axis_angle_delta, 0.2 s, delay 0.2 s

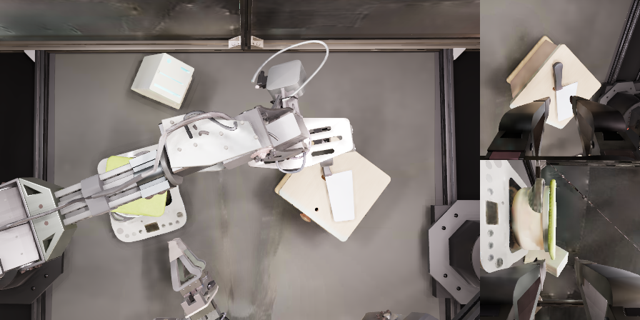R 23 127 108, 84 54 0, 0 1 100, 27. L 180 -112 199, -4 -42 -91, 14 -90 41, 23. Camera 148 0 814, 4 1 -100, 0 -100 -1

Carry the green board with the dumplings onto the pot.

done
